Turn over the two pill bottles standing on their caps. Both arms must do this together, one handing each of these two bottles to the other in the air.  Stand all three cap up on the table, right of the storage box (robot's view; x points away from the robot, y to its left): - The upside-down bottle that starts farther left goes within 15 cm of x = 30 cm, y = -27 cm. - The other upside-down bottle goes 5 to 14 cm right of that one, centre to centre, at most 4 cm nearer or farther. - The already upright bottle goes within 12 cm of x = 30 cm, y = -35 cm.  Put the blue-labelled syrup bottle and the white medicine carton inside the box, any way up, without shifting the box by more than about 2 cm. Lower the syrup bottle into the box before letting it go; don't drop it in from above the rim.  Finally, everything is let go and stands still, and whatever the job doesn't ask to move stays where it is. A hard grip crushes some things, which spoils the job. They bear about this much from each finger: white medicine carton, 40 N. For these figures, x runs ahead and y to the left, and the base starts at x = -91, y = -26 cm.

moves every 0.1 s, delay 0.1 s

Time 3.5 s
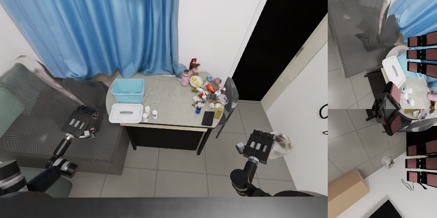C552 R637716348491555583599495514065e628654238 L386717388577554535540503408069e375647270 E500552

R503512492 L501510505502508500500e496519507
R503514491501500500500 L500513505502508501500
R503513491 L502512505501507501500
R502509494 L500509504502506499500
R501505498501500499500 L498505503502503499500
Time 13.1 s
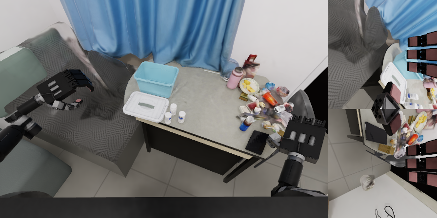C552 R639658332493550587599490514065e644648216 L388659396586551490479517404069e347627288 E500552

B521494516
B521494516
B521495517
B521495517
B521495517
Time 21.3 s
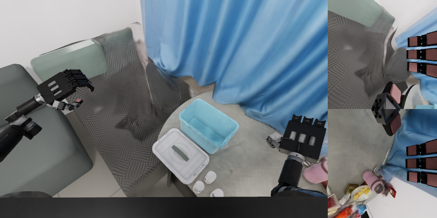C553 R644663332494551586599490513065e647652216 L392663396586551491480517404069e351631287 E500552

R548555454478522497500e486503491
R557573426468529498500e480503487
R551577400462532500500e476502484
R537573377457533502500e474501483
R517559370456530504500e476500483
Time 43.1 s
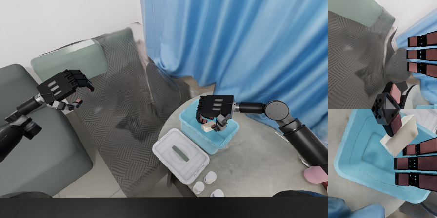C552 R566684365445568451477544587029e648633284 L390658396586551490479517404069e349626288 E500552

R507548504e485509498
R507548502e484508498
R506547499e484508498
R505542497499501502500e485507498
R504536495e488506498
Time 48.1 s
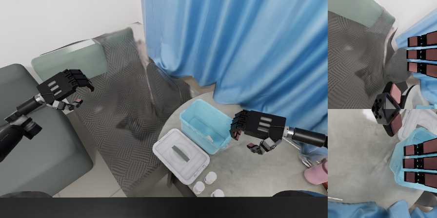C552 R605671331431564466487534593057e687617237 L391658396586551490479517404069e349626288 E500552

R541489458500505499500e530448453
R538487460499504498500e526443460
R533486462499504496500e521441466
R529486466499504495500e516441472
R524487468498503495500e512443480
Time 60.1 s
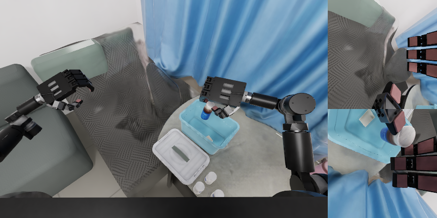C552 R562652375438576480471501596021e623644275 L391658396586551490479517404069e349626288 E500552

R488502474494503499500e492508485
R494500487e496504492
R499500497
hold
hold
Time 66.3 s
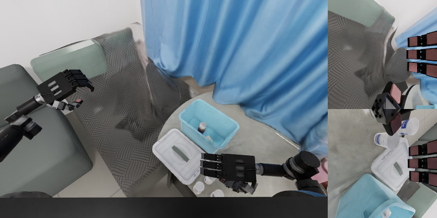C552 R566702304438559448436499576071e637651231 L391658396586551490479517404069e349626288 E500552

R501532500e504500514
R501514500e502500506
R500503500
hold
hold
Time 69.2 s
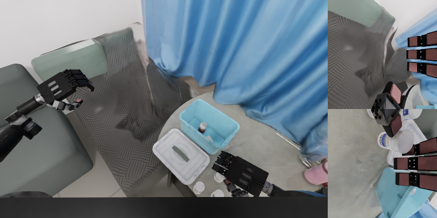C552 R574697302420559485482500598031e634644197 L391658396586551490479517404069e349626288 E500552

hold
hold
hold
R502497504501502501500e497500498
R508491513503510504500e488499493
R520486521505519507500e476496485
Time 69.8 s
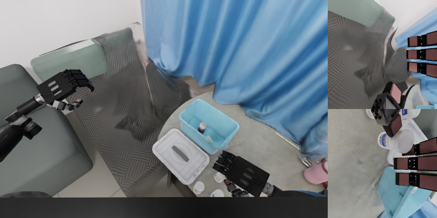C552 R575695305418557492488497599031e629642194 L390658396586551490479517404069e349626288 E500552

R537486524505528509500e466493480
R558491521503536509500e459489476
R578501507501541507500e454485474
R594513486498544503500e453481474
R600523463494544501500e454478476
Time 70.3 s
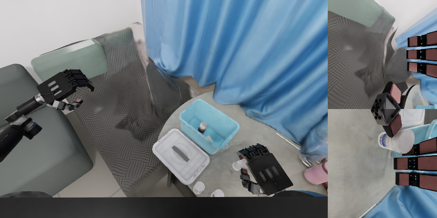C552 R611693312428547551555493583031e610637183 L391658396586551490479517404069e349626288 E500552

R595527443491541500500e458477480
R581527433490535499500e464478484
R559521438491527498500e473483489
R533513459494516499500e484489493
R511505484497505500500e494496498
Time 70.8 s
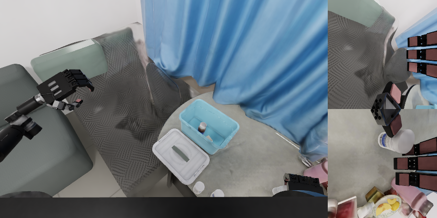C552 R649705284467558574591500541031e594628176 L391658396586551490479517404069e349626288 E500552

R502501497
hold
hold
hold
R500506502e501503504
R499517506499500501500e503509509
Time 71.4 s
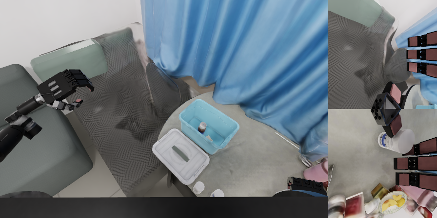C552 R649706283467559574591500541031e593628176 L391658396586551490479517404069e349626288 E500552

R499518507498500502500e504510510
R500508504e502505505
hold
hold
hold
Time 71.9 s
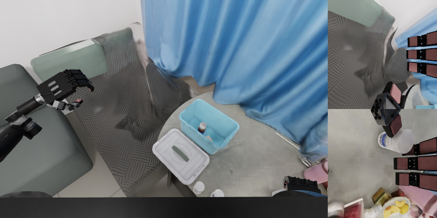C552 R649710285466560573591503541031e594630178 L391658396586551490479517404069e349626288 E500552

hold
R500500500500500500540
R500500500500500500540
R500500500500500500514
hold
R499500500
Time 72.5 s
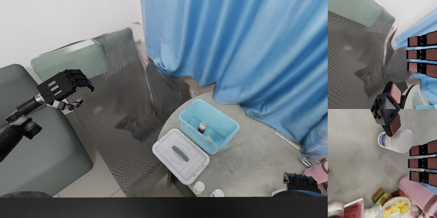C552 R649710285466560573591503541072e594628177 L391658396586551490479517404069e349626288 E500552

R499500500
R500500500
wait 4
R498478500500500502500
R497456500500501505500
R497462500500501511500
R499475500500502516500
R501488500500501509500
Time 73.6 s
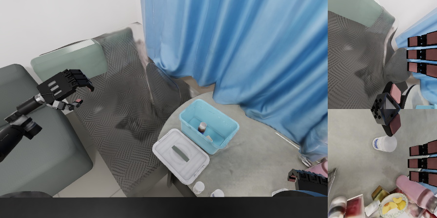C552 R648696285458553574591518538072e595622170 L391658396586551490479517404069e349626288 E500552

R500497500
hold
hold
R494500503501500503500e500500500
R478499511503502513500e499500500
R456497520505504525500e499500499
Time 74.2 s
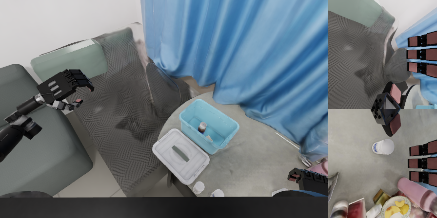C552 R644695287454547575589527537072e598621167 L391658396586551490479517404069e349626288 E500552

R436494527507505536500e500500499
R419489529507505545500e500500499
R406482527505504551500e500500498
R400475521502503553500e500500498
R400469514499502552500e501500498
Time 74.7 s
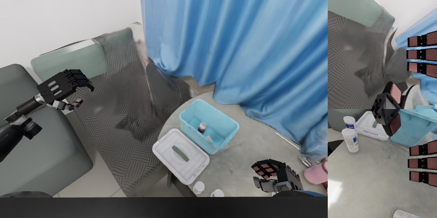C552 R599687300445492583540585535072e598621167 L391658396586551490479517404069e349626288 E500552

R407465507497501548500e501500498
R421466502496500542500e501500498
R441472498496499532500e502501499
R465483497497499518500e502500499
R487493499499499506500e501500500
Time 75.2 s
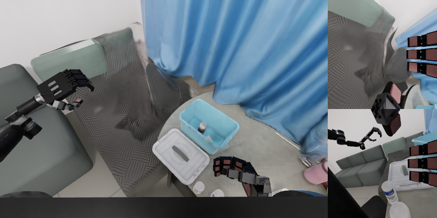C552 R563672301461465585477593528072e598621166 L391658396586551490479517404069e349626288 E500552

R498499500
hold
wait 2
B497497495
B494494490
B490491485
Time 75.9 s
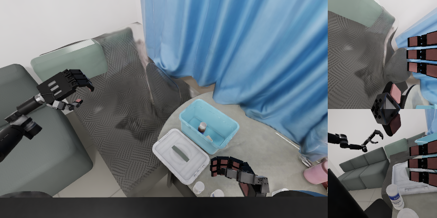C552 R563672301460465585477593528072e599621165 L391658396586551490479517404069e350626288 E500552

B487488482
B485486480
B484485478
B484484478
B484484477
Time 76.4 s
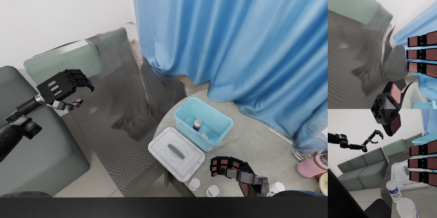C553 R562673299460465585477593528072e598622164 L390659393586551490479517404069e349627286 E500552

B487488482
B487488482
B487488481
B485487480
B484486479
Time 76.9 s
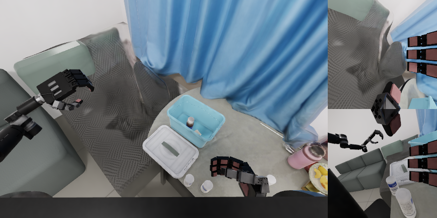C551 R560671302460465585477593528072e596620167 L387657396586551491480517404069e347625287 E500552

B486488483
B486488483
B486488482
B485487480
B484486479
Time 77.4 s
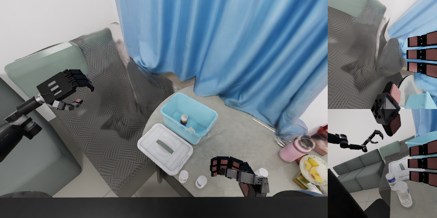C552 R562673299461465585477593528072e596622163 L391660395585551489478517404069e349628288 E500552

B483485478
B483485478
B483485477
B483485477
B483485477
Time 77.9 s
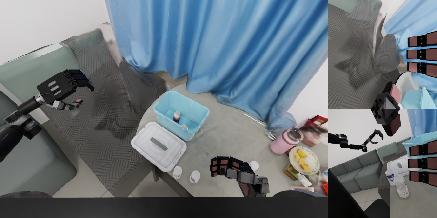C552 R560670300462465585477593528072e594619164 L390656397585551489478517404069e347624290 E500552

B483485477
B483485477
B483485477
B483485477
B483485477
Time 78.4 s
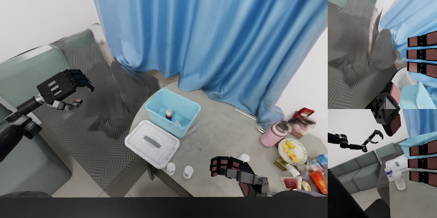C552 R562673300462465586478593528072e595622164 L391660397585551489478517404069e348628290 E500552

B483485477
B487488482
B487488482
B490491487
B492494491
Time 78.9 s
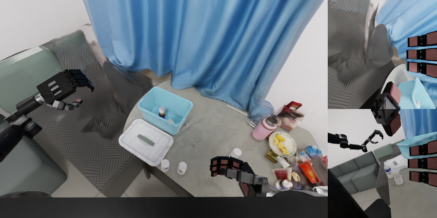C552 R562672299462465586478593528072e595621164 L392659397585551489477517404069e348627290 E500552

B494495494
B496497496
hold
hold
hold
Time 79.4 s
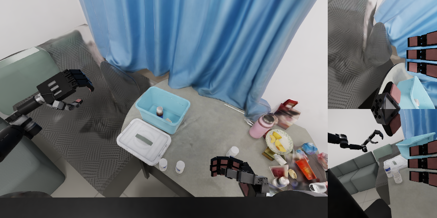C552 R561670306461465585477593528072e596619171 L390657403585551489478517404069e348625295 E500552

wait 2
L501500501e497500498
L506499504501498499500e499502497
L513498507503497498500e500504495
L520498508504497497500e504506496
L527499509505495497500e508509495
L531499510505494496500e509511492
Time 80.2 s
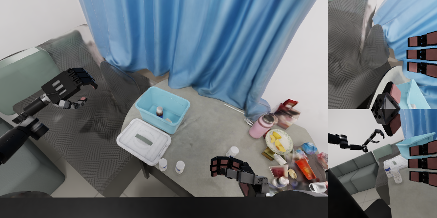C552 R561670306461465585477593528072e596619171 L398656407587549499485524404069e350627293 E500552

L534499509504494495500e511511493
L539501507503493495500e512513491
L542502503502492495500e513515488
L545505499500492495500e514515487
L548508494498493496500e515515487
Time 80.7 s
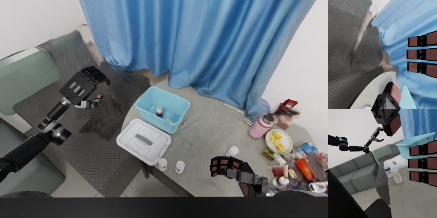C552 R561670306461465585477593528072e596619171 L418657411590541515502530405069e356634288 E500552

L551511488496494497500e516515486
L553512482495495498500e516515485
L557512475493498499500e517514484
L560511468492500500500e517514484
L560509462493502502500e517513483
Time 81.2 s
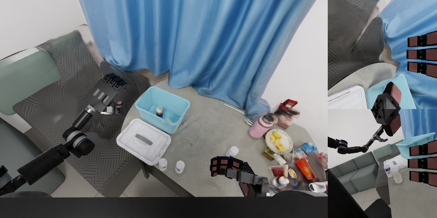C552 R561670306461465585477593528072e596619171 L447663400589543519510521403069e365642280 E500552

L562505456494505502500e517512483
L559501453495507502500e516511483
L558496448496509502500e515510483
L554491448497509503500e514509483
L550487449499510502500e514508484
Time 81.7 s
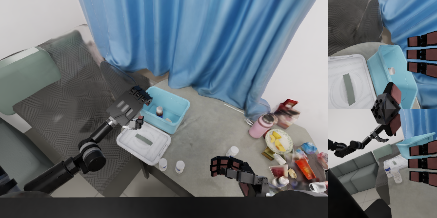C552 R561670306461465585477593528072e596619171 L478663375587550504497513401069e373647271 E500552

L545483450500511501500e513507486
L537484456501509502500e511505487
L530483461502508501500e509504489
L524485468502507500500e506503492
L516488478502505500500e504502495
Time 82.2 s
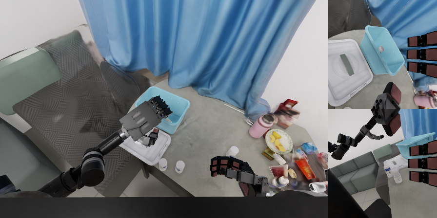C552 R561670306461465585477593528072e596619171 L496654353585552491480515403069e378650265 E500552

L509493487501503500500e502501497
L504498495e501500499
hold
hold
hold
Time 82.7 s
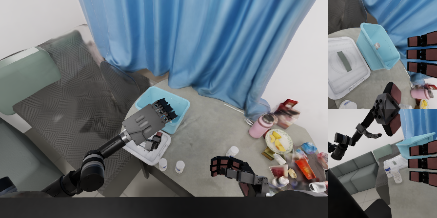C552 R561670306461465585477593528072e596619171 L499653349585552489477516404069e380651263 E500552

hold
L501504500500500501500e501500500
L503515500499500504500e506501498
L507528498498500507500e513502494
L512538494498501510500e520503491
L517545487497503511500e524503489
L520548481496505511500e527503487
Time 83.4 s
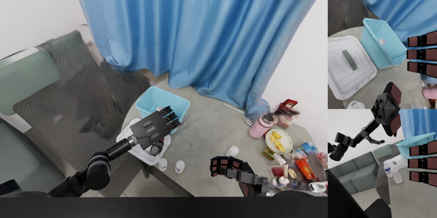C552 R561670306461465585477593528072e596619171 L503669347575564486473510404069e387652260 E500552

L523547475497506511500e528502486
L527543469497508509500e529501485
L528537466498510508500e528500485
L527529466498509505500e525499487
L524522469499508503500e521498488
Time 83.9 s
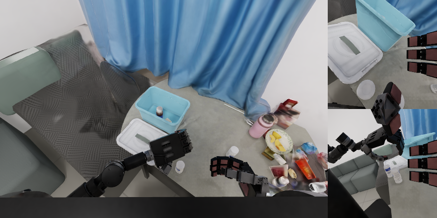C552 R561670306461465585477593528072e596619171 L516691331560576474458502409069e400652253 E500552

L519515475499507502500e516498491
L512507485499504501500e509499496
L505502495e504500498
hold
hold
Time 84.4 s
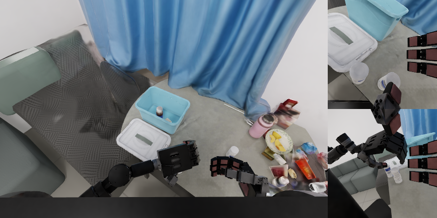C552 R561670306461465585477593528072e596619171 L522695324556577469452500412069e406652250 E500552

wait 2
L500504500e501500499
L500513500e502499500
L499521500e504499501
L499525500e505499501
L499524500e506498502
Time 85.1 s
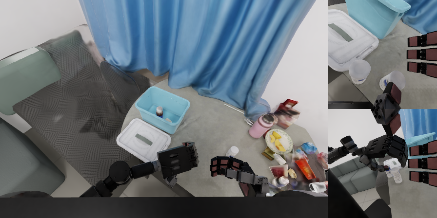C552 R561670306461465585477593528072e596619171 L521703324556577470452501412069e407651250 E500552

L499519500e505499502
L499511500e503499502
L500504500e501500501
hold
hold
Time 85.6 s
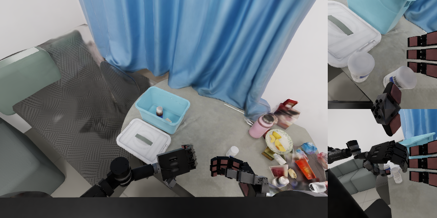C552 R561670306461465585477593528072e596619171 L521708324556577469452500412069e409651251 E500552

hold
hold
L500500500500500500460
L500500500500500500460
hold
hold
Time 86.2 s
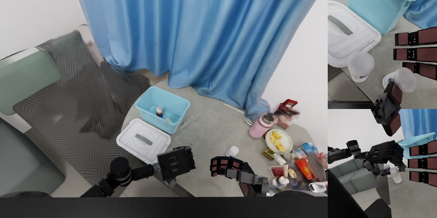C552 R561670306461465585477593528072e596619171 L521708324556577469452500412030e408651251 E500552

hold
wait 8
L500483500498499497500
L500466500496498493500
L499474501494496490500
L499487501491495487500
